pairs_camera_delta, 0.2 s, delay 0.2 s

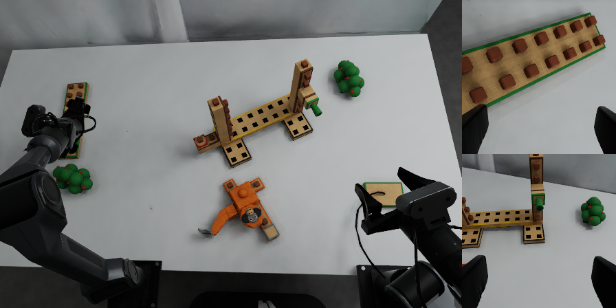R 281 54 613, -29 -61 74, 94 -32 10, 84. L -430 -85 918, -23 -23 95, 37 -92 -13, 85. Camera 869, -8 -37 -93

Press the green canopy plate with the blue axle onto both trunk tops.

R: grip=+1 | L: position x=-26 y=-6 z=+0 rotation rx=+1.5 ry=-4.2 rz=+11.2 grip=+1
